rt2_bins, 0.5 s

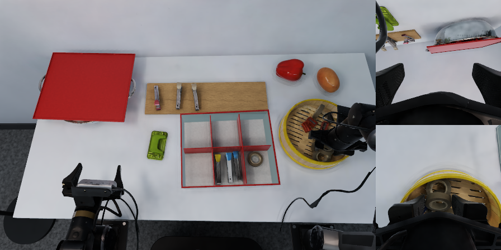R 255 -349 73, -2 -1 -100, 27 96 -1, 49. L 173 299 145, 93 3 -37, 2 99 12, 100. Camera 10 15 854, 38 6 -92, 2 -100 -5

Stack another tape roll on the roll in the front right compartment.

0 129 128 129 128 128 128 239 128 128 128 128 128 128 0
